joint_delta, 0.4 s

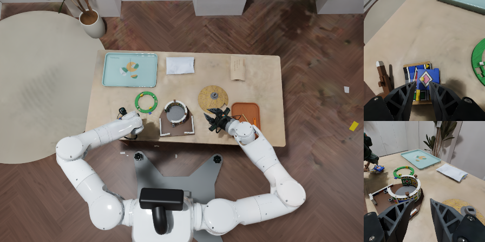R joints -16 -14 -6 -103 69 8 21, 482 -175 189, 54 68 -50, 79 -62 1, 24. L joints 0 -44 31 -97 -149 -9 72, 450 296 63, 28 41 -87, 60 -78 -18, 20. Camera 112 -71 1398, 26 2 -97, 5 -100 -1

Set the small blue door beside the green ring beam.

L516495505527505511478501
